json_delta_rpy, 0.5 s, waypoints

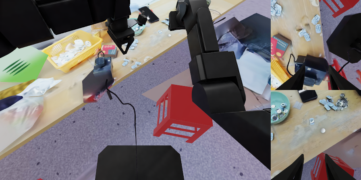R 776 -162 120, 61 9 -79, 15 -99 0, 40. L 603 79 142, 0 1 -100, -87 -50 0, 44. Base. Camera 219 24 479, 49 0 -87, 0 -100 0

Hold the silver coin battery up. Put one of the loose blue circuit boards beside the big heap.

{"right": {"position": {"x": -0.1, "y": 0.0, "z": 0.0}}, "left": {"position": {"x": -0.1, "y": 0.0, "z": 0.1}, "rotation": {"roll": 0.1, "pitch": -0.1, "yaw": 0.0}, "grip": 0.45}, "base": {"forward": 19.9, "left": 14.3, "turn_left": -1.4}}
